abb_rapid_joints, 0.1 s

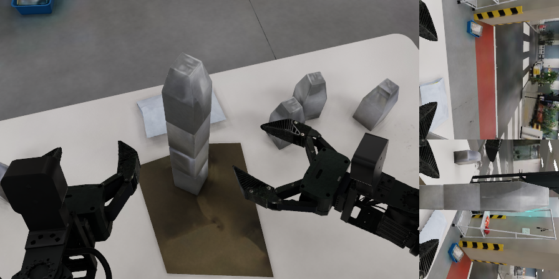R joints -5 -44 25 -115 -38 11 6, 515 -91 194, 75 64 -17, 65 -76 0, 86. L joints -27 48 -40 -125 69 26 49, 560 134 231, 92 -17 -36, -16 -99 3, 85. Camera 232 42 745, 48 -14 -87, -27 -96 0
T_ROB_R: MoveAbsJ [-4.9,-44.2,24.9,-114.9,-37.5,10.8,6.4], vmax, fine, tool0;
T_ROB_R: g_MoveTo 85.7;
T_ROB_L: MoveAbsJ [-27.0,48.3,-39.8,-124.9,68.6,25.8,48.7], vmax, fine, tool0;
T_ROB_L: g_MoveTo 84.9;

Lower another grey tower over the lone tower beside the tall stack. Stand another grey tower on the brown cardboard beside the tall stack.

T_ROB_R: MoveAbsJ [-2.9,-44.4,23.3,-115.1,-38.1,11.3,2.8], vmax, fine, tool0;
T_ROB_R: g_MoveTo 85.4;
T_ROB_L: MoveAbsJ [-24.7,44.0,-37.6,-122.2,67.2,25.4,55.7], vmax, fine, tool0;
T_ROB_L: g_MoveTo 84.8;
